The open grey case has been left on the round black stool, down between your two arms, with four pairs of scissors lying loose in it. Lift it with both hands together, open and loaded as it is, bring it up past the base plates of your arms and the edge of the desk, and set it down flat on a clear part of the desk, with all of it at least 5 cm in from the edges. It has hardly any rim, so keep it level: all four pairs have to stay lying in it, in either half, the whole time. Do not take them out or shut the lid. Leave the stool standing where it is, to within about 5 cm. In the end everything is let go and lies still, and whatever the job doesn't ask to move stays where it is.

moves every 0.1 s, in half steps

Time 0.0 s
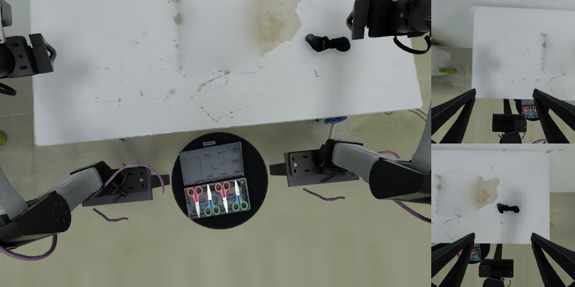C584 R582637331494589546599501511090 L406635310495589546599499513090

R492508491498502500477 L509508494498506500493
R486516482496502501476 L518516488498514502493
R472530465495504503487 L531534473495524503500
R461532451497504505500 L546544464495532505500
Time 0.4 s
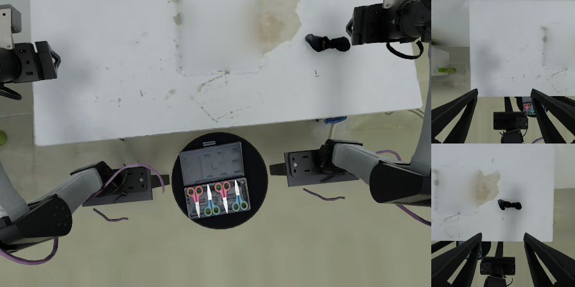C584 R579642327493591542599503511067 L408639307497591542600500507083

R447544433495504505500 L560554453495540507500
R439552425493506506500 L569564449495546507500
R432564418489506506500 L576574441493550507500
R429570415488510509500 L577580439494552509500
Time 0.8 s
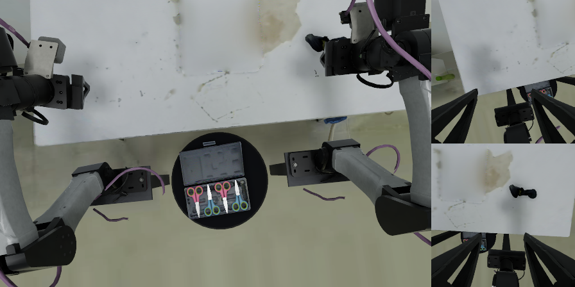C584 R567652314489593535599506514067 L420651297504593537599503483083

R429572415488512509500 L577582439494550509500
R428570417489514508500 L576584441494548511500
R424570420490514510500 L575582446497546513500
R423570422490516510500 L575582448497542513500
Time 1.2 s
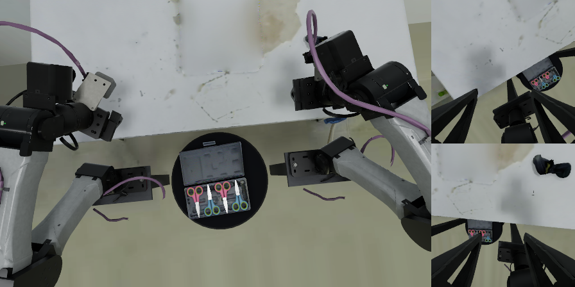C584 R554666298486595526598510518067 L435665285510595529588505452083

R419570423490518512500 L577580447498540511500
R415570424491518514500 L578580451500536510500
R412570422489518515500 L580582451502536508500
R410572421489516515500 L584584452503536505500
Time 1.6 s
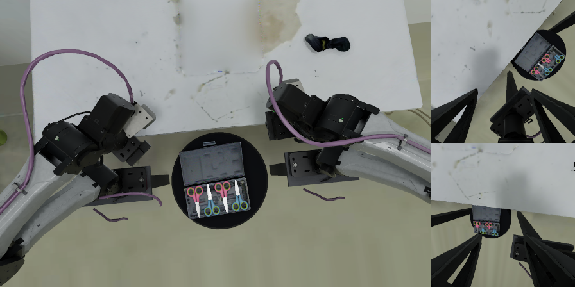C584 R540678282481597518597515520067 L449679274512597522568508427083

R410574419487514515500 L586586450505538505500
R411582416485512515500 L589588447505540505500
R415584417485512515500 L588592443505542503500
R417582413483510518500 L588592441506542501500
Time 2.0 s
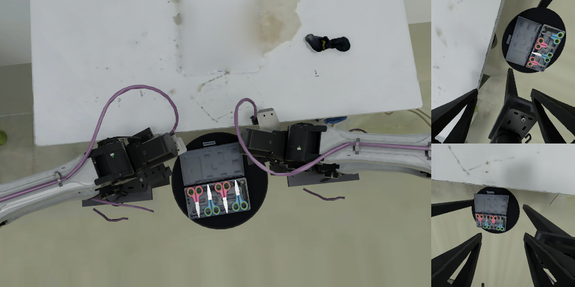C584 R529694267481598509596517521067 L461696261509598516541511409083

R421586412482508520500 L583596438506544499500
R426590411480506521500 L581596436507546496500
R434594416480504521500 L575596439507548496500
R434596418480502521500 L569598441507552496500
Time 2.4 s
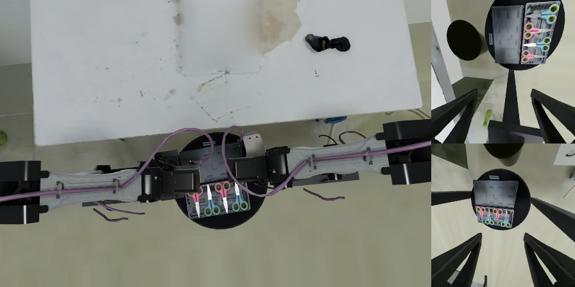C584 R523711253479598501596520521067 L470713249506599514512514402083

R438600427478500521500 L560600447507554496500
R441602435478498523500 L553600450507558494500
R450608447478498521500 L542600459507560494500
R455610452478494521500 L537600464509562494500
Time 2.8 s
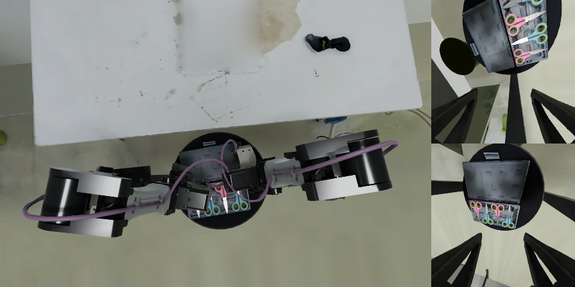C584 R520732245478597493595523520067 L474731241505599515481515403083

R463610469477494519500 L529600472509562494500
R471608479477492519500 L524598477509564496500
R481594498479492515500 L519590484507560494500
R484582510480492514500 L520584488507556494500
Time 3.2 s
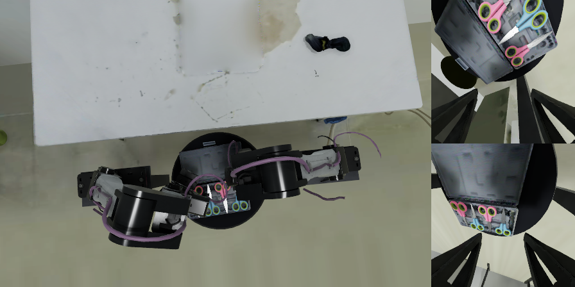C584 R523752245479597484595523518067 L473748238506599516452517414083

R481560516482492514500 L517572492507550494500
R490548520484490511500 L511564496507544496500
R498532521485490507500 L504550499506536499500
R506526521488490502500 L498544500506530501500
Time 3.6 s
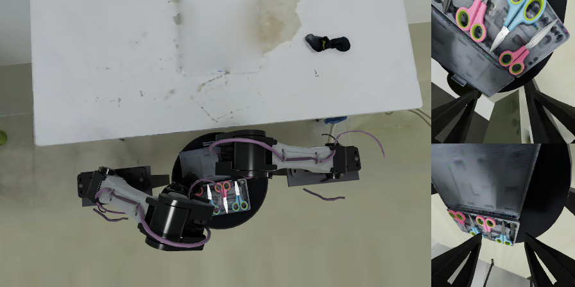C584 R521760250475594477595529515067 L474758237510598516436519425083

R509518514490492500500 L493532504504522501500
R510514510494494499500 L485524505505516505500
R513510501495494497500 L487514505505510503500
R514508497497494496500 L491506504503506504500
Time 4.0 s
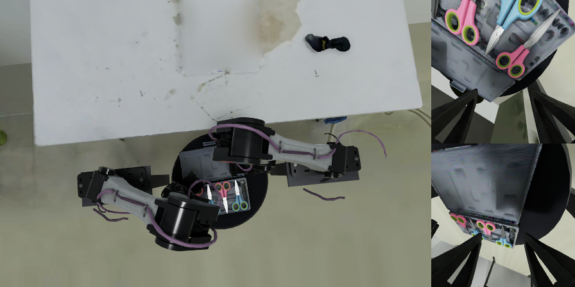C584 R521761253473593475594531514067 L474762237511598517431520430083

R511508496497494496500 L489504504503504504500
R513508495497494496500 L487504505503504504500
R515508493497496496500 L487504505
R515508493497496496500 L485504505503502505500
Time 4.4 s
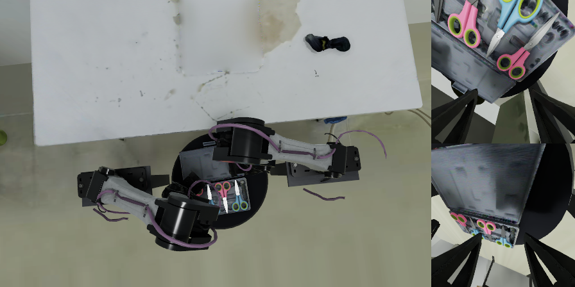C584 R520761253473593475594531515067 L475762237512598516431520431083

R515506495499496494500 L483504506503502505500
R515506495499496494500 L481504506503502505500
R515506495499496494500 L481504506504502507500
R516506497499496494500 L481504506504502507500
R516506497499498494500 L481504506504502507500
R515506495499496494500 L479504506504502507500
R515506495499496494500 L479504506504502507500
R516506497499498494500 L481504506504500507500
R516506497499498494500 L481504506504500507500
R516506497499498494500 L481504506504500507500
R516506497499498494500 L481504506503502505500
R516506497499498494500 L481504506503502505500
R515506495499498494500 L481504506503502505500
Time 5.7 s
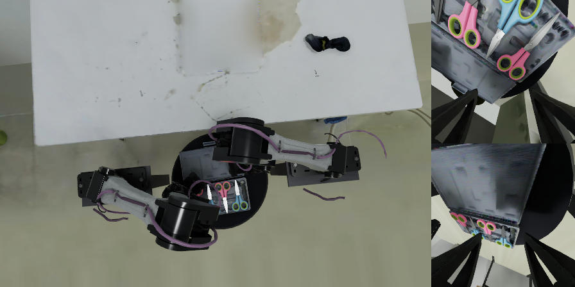C584 R520761253473593474594531515067 L475762237512598516430520431083

R515506495499496494500 L481502506504500507500
R514506497499498494500 L481502506503500505500
R514506497 L481502506503500505500
R512506498 L483502506503502505500
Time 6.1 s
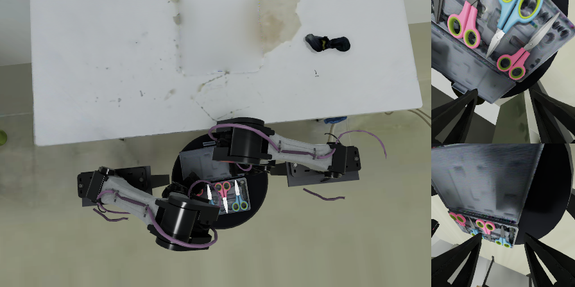C584 R521761253474593474594531515067 L475762237512598516430520431083

R511506496 L481502506503502505500
R511506496 L481502506503500505500
R510504498 L481502506503500505500
R510504498 L481502506503500505500
R510504498 L481502508503502505500
R507514496 L478514504504502507500
R507526494 L478526503504502507500
R507534493498500498500 L478536501506502507500
R503536493 L483538497
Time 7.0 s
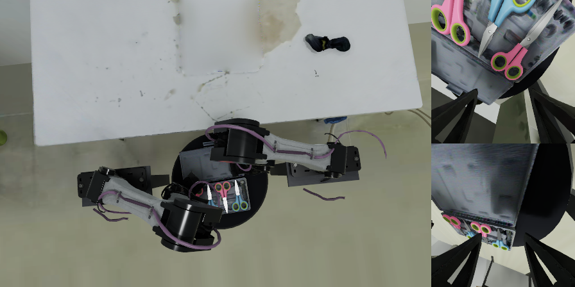C584 R522765252476594474595529515067 L473766236509598517428519433083

R501538494 L485542497
R499540494 L484542499
R499530496 L486532501
R497526495 L493526504
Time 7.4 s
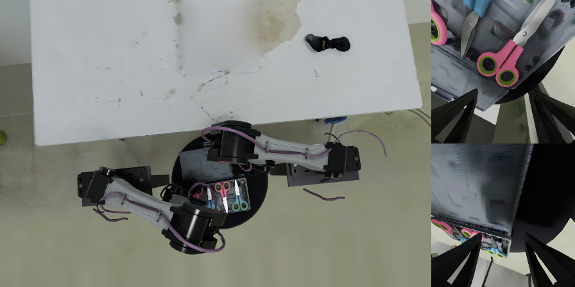C584 R523771252476594474595529515067 L470772236509598518428519434083

R491524496 L502524502
R491526496 L503526504
R497524495 L497524505
R499520494 L493520507
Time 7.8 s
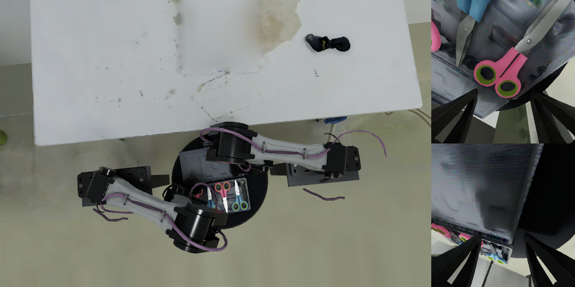C584 R522775252475593474594530515067 L472776235510598518428519433083

R497518495 L493518507
R496518493 L493518507
R498518492 L495518507
R501514494 L493514507
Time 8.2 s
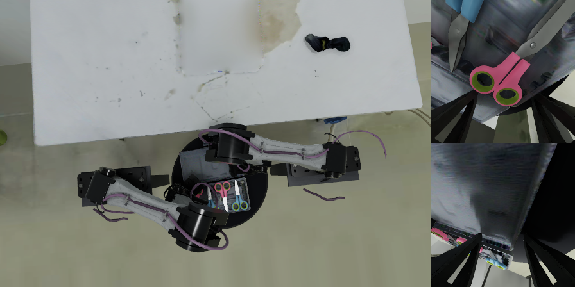C584 R521777252474593474594530515066 L473778235510598518428520433083

R503510493 L491508508
R503506495 L491506506
R503504495 L489506506
R503504495 L489506506
R503504495 L489506504
R503504495 L489506504
R503504493 L489506504
R503504495 L489506504
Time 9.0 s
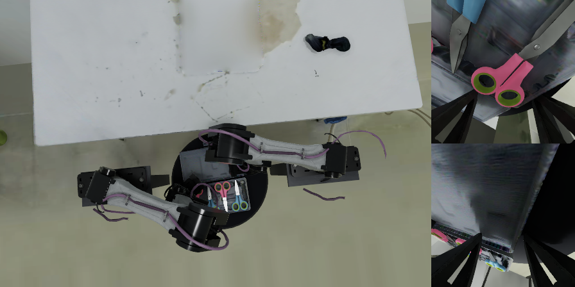C584 R521778252474593474594530515066 L473779236511598519428521434083

R503504495 L489506504
R503504495 L489506504
R503504495 L489506504
R503504495 L489506504
R487492497499500504500 L506494501498498500500
R469480496500500508500 L526484497497498496500
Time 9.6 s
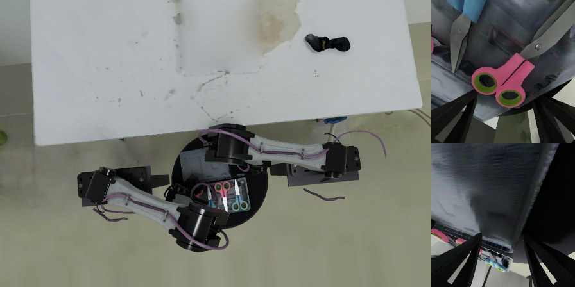C584 R521778252474593474594530515066 L473779236511598519428521433083

R460478494499500513500 L535484499492500491500
R452478496499500516500 L545484499487502486500
R432472498499500525500 L559482498487502478500
R416466499498500531500 L576476494490502469500
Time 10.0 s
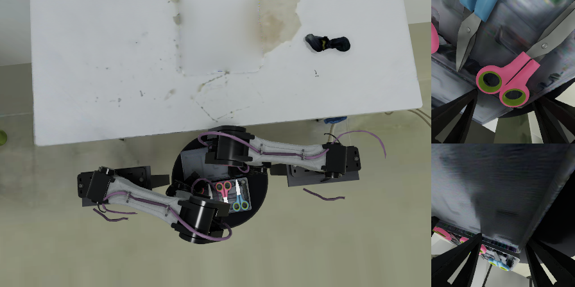C584 R520777251473592473594532515066 L475778237512598515429519433083

R389452496497498544500 L609468492493498457500
R358438495495496556500 L639458492496496444500
R340424494495494564500 L660450493499492437500
R320412490493492575500 L677442498501488428500
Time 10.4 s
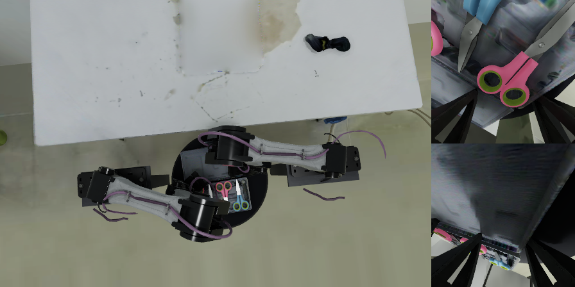C584 R520777251473592473594532514067 L475778237514598513428519434083

R324406489493492573500 L667438500502486432500
R326400487491492573500 L662434501503486434500
R328388487491492573500 L660422502503486434500
R330376486490492571500 L658408502503486436500
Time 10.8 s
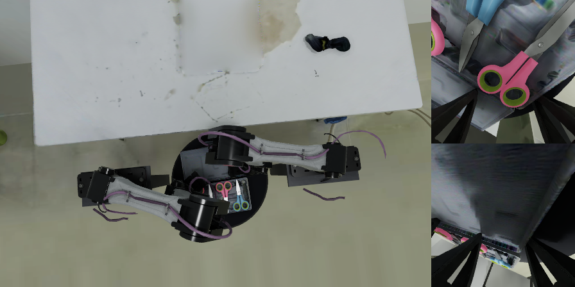C584 R520776251472592473593533514067 L475776237515598513428520434083

R332366486490492571500 L656400504503486438500
R332364488492492569500 L656398502503486438500
R332380486492492569500 L654414503504486440500
R330396486492492569500 L654428503504486440500
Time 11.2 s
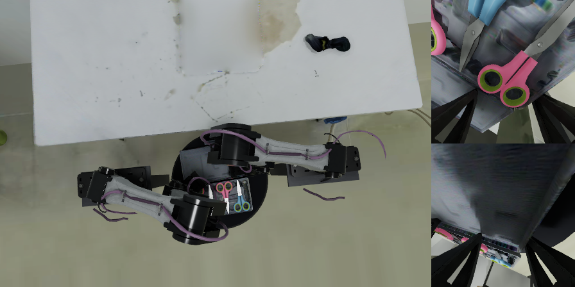C584 R520769251472592473593533514067 L476770237516598513428521434083

R330408486492492569500 L654440503504486440500
R330408486492492569500 L654442503504486440500
R330408486492492569500 L654442503504486440500
R330408486492492569500 L652442505504486440500
R330408486492492569500 L652442503504486440500
R330408486492492571500 L654442503504486440500
R334400475490484569500 L644438495499476447500
R337392462488476568500 L636436486497468454500
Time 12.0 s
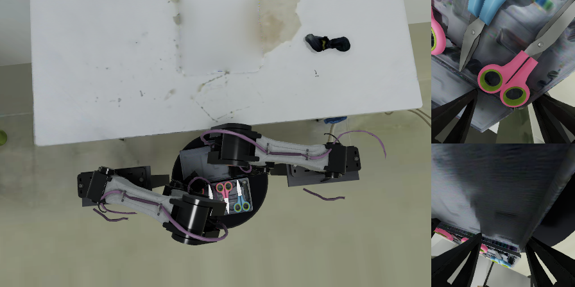C584 R520769251472592473593533514067 L476769237515598513429520433083

R340374447487470564500 L620422469496460460500
R343360434485464564500 L609412453498456462500
R349340423482464563500 L600392442501458463500
R356328417480466561500 L591380444503458465500
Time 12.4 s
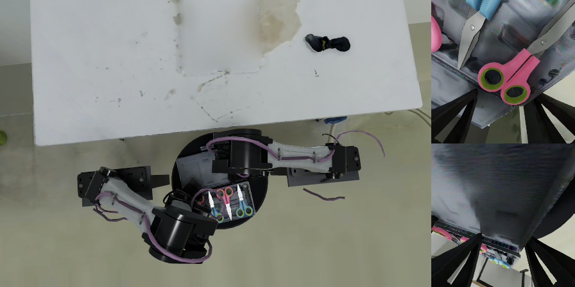C584 R519759246476592470592531524067 L476760229510599514435517426083

R363318420480472559500 L587368455505462464500
R369316421477478558500 L581364467507466466500
R377314428477484556500 L578362482510472467500
R383312430476488554500 L576360492512478469500
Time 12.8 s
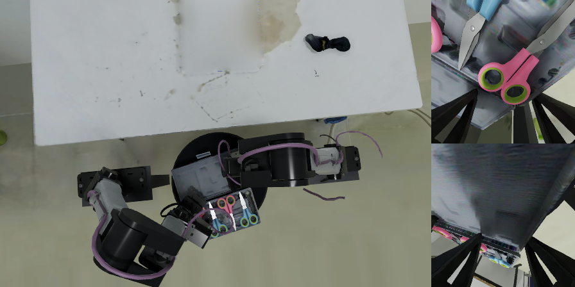C584 R519742241478592468590532530067 L477743220510599513440516422083

R391308437476490554500 L578358504512482469500
R396306442476492554500 L581356514512486469500
R400304451478494553500 L583354524512488469500
R406304458478496553500 L584354530512492469500
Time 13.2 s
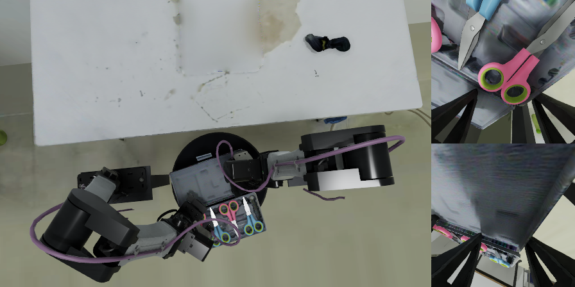C584 R521724238478592467590532530067 L479725218510599513439516422083

R412304469478494553500 L586354541512494467500
R416306479480492553500 L586352552511496465500
R413310495483490555500 L583354565511496465500
R412312508483488557500 L581356573511498463500
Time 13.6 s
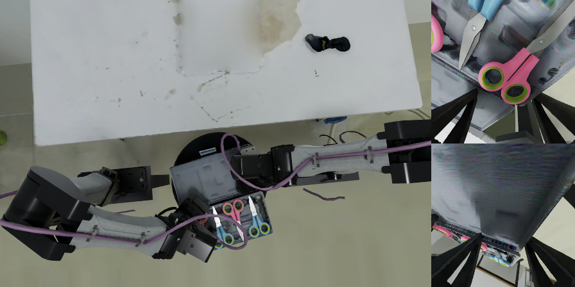C584 R524707242476592468590533527067 L482708223511599513437517424083

R412332526483484555500 L581366587510498461500
R410348539484480552500 L581372597510500457500
R407364554486478552500 L584382609509500455500
R409376562487476554500 L587388615511500453500
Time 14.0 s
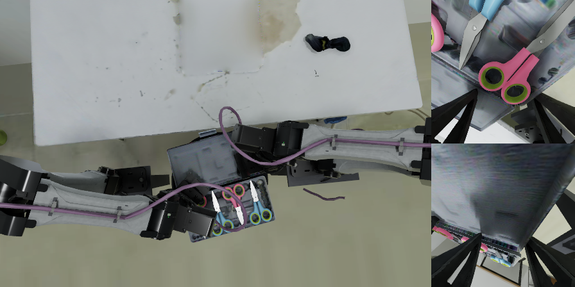C584 R524695254476592469592532524067 L481696236511599512436516425083

R408390568487476554500 L593396624512502450500
R409400572486476552500 L596402629516504448500
R411410576486478552500 L600412639518506447500
R413418575486478552500 L605420644520506447500
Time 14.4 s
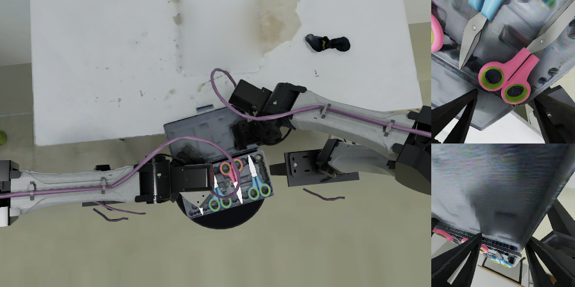C584 R522690272477592469592531523067 L479691253510599512437515424083

R415426575486480552500 L607424651522508447500
R417430572486482550500 L608424655523510444500
R419434570485482548500 L605426662526510446500
R422436567485484546500 L604428668529512445500
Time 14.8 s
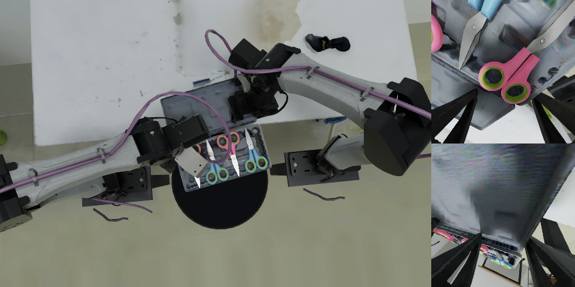C584 R519689290476592469592532523067 L477690272509599510437514424083

R424440565483486544500 L603430673532512446500
R427444562482488542500 L602432677534512446500
R429446560482488541500 L600432677534512446500
R428448558481488539500 L597434680536512448500
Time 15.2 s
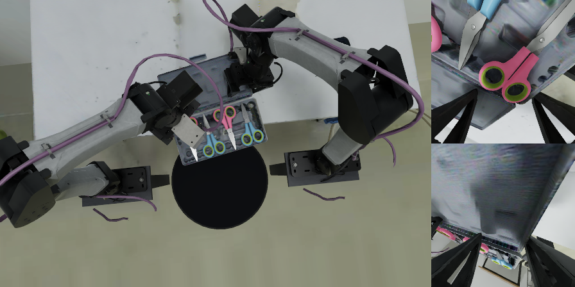C584 R517689308474592470591534523067 L474690290509599510437513424083

R428448556481488539500 L595436681536512448500
R429452551479490537500 L593438681537512450500
R428456548479490535500 L593442681537514450500
R428458546478490533500 L590446679537514451500
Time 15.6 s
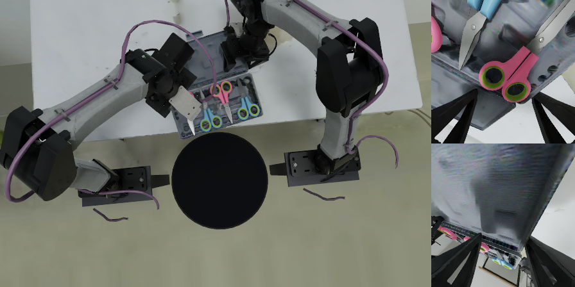C584 R514691327473591470591535524067 L472692308509599510437513423083

R427462542476490534500 L590452679537514451500
R428466537476492532500 L590456679537512451500
R428474527476492532500 L593462673539512451500
R426480519477492529500 L594464668539512453500
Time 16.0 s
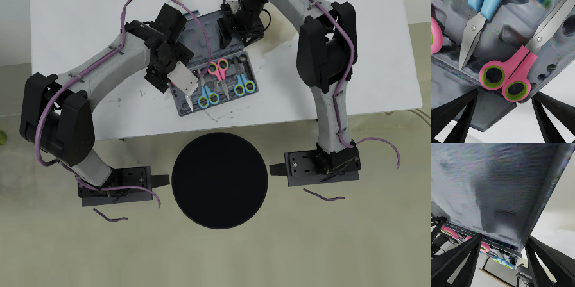C584 R512695345471591471590536524067 L470697325509599510437513423083

R423486502478492531500 L596470648539512453500
R423492492480492531500 L599474633537510453500
R424490469480492531500 L602474608537510451500
R426486456480492531500 L603470593537510451500
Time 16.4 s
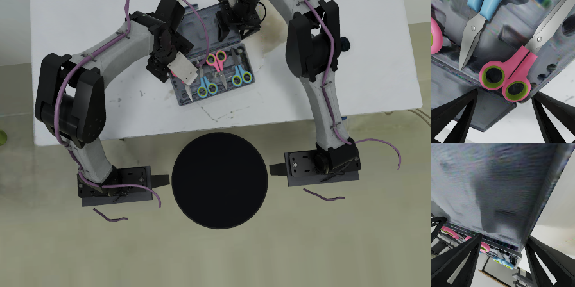C584 R510702352471591471590537524067 L469704333508599510437513424083

R426476448482492532500 L605462584537508451500
R426472448484492532500 L605460582539508451500
R427476444482492530500 L604464580537508451500
R427478442480492531500 L604466579537508451500
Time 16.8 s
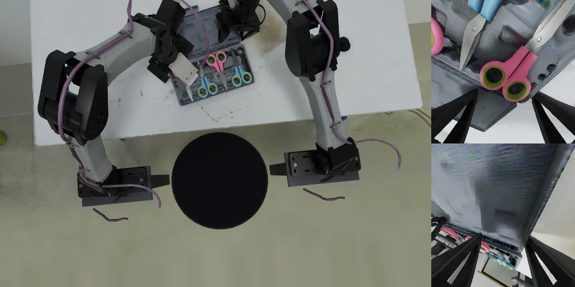C584 R510705353470591471590537524067 L469706333508599510436513424083

R427478442480492531500 L604466579537508451500
R428482439479492529500 L604468580537508451500
R428478439479492529500 L604462580537508451500
R428474437479492529500 L604458579537508451500
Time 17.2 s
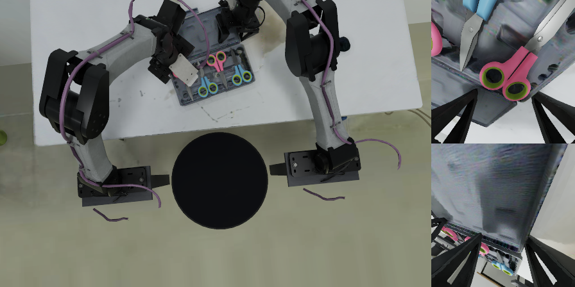C584 R510707354470591472590537524067 L469708333509599510436513424083

R428470437477492529500 L604458579537508451500
R430466437477492529500 L604458579537508451500
R430464437477492529500 L604458579537508451500
R430464437477492529500 L604458579537508453500
R430464437477492529500 L604458579537508453500
R430464437477492529500 L604458579537508451500
R445456440475488517500 L573466558527500464500
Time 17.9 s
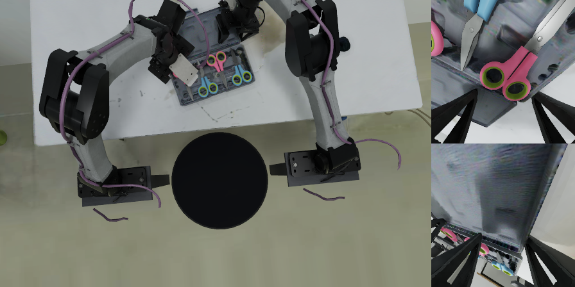C584 R510707354470591472590537524067 L469708333509599510436513424083

R462450443475484507500 L545476538517494474500
R483448459482486502500 L520482518509494484500
R508452468489488496500 L495488497501492494500
R519446472494492499500 L487474497505494493500
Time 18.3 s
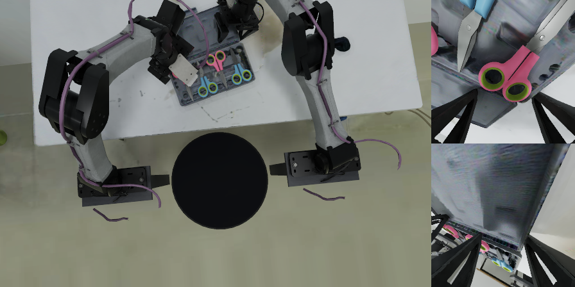C584 R510705353473591468590536526067 L468708333509599510438513423083

R527440484498494502500 L480460494506496491500
R532420495509498506500 L472430494509498492500
R540400504518502509500 L468406494509498492500
R546374515531506512500 L467384488505502493500
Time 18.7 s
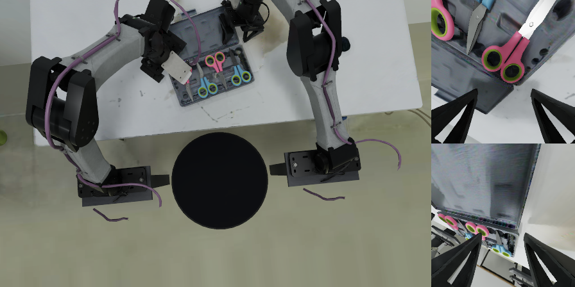C584 R514699351473591468590536526067 L464701334510598514440517422083

R545360530542508514500 L463376477
R541366530543508511500 L465374477499504496500
R537380529541508510500 L468376474
R526420519528506506500 L480412472
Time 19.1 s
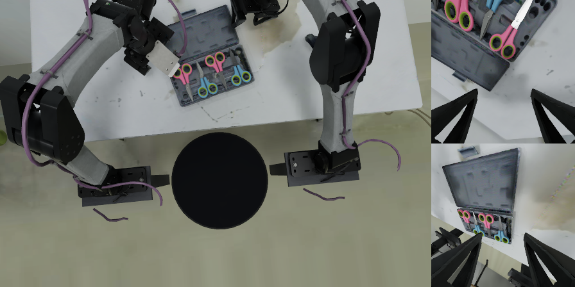C584 R520682354466593487589537528067 L458684333510598517440519422083

R519452510517504503500 L490448473495504497500
R511474506508502500500 L497476474493502497500
R511478502 L500482482495502497500
R508478500 L503480487
